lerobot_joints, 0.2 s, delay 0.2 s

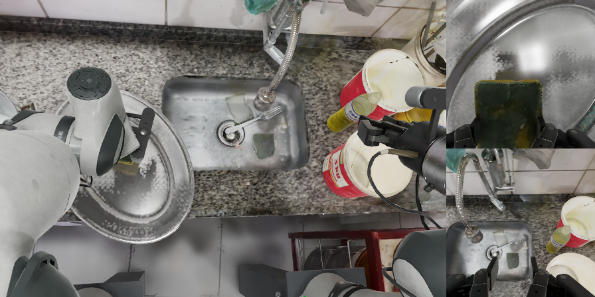R joints 7 -64 4 -163 -2 134 11, 369 -250 544, 58 1 -82, -1 -100 -2, 45. L joints -6 5 -2 -151 1 153 94, 410 251 193, -6 1 -100, -97 22 6, 65. Camera 181 123 1084, 24 -16 -96, -4 -99 16
{"right_j1.pos": 7.1, "right_j2.pos": -64.3, "right_j3.pos": 3.6, "right_j4.pos": -163.3, "right_j5.pos": -2.3, "right_j6.pos": 133.8, "right_j7.pos": 10.9, "right_grip.pos": 50, "left_j1.pos": -5.8, "left_j2.pos": 5.3, "left_j3.pos": -2.0, "left_j4.pos": -151.1, "left_j5.pos": 1.1, "left_j6.pos": 153.4, "left_j7.pos": 93.7, "left_grip.pos": 73}

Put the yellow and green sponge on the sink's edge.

{"right_j1.pos": 4.2, "right_j2.pos": -65.7, "right_j3.pos": -0.4, "right_j4.pos": -163.4, "right_j5.pos": -5.3, "right_j6.pos": 142.2, "right_j7.pos": 6.3, "right_grip.pos": 50, "left_j1.pos": -11.3, "left_j2.pos": 0.7, "left_j3.pos": -6.8, "left_j4.pos": -151.4, "left_j5.pos": -1.1, "left_j6.pos": 148.7, "left_j7.pos": 85.0, "left_grip.pos": 27}
